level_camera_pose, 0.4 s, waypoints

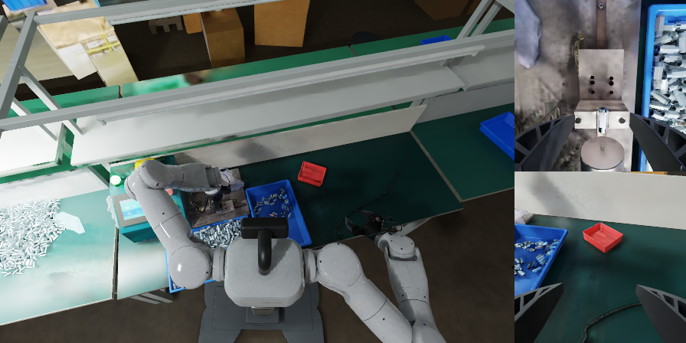R 421 1093 423, -32 56 76, 93 1 38, 80. L -213 1207 544, 0 100 0, 25 0 -97, 68. Camera 1314, -1 85 52, 100 1 0
R605773356468556576593501538080 L447802386500600500525500403068

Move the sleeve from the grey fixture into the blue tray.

L446801386500600500449500414039
